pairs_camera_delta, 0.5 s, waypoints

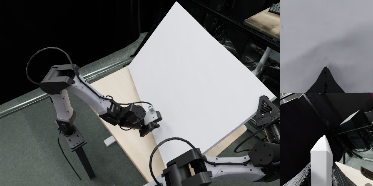R 393 23 646, -3 -87 50, 79 29 54, 22. L 80 156 963, 80 23 55, 22 75 -63, 0. Camera 953, 0 -66 -75

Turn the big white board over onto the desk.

R: position x=+5 y=-4 z=-4 rotation rx=+1.4 ry=+3.1 rz=-1.3 grip=-7 | L: position x=+27 y=+6 z=+20 rotation rx=+0.9 ry=+2.8 rz=-2.8
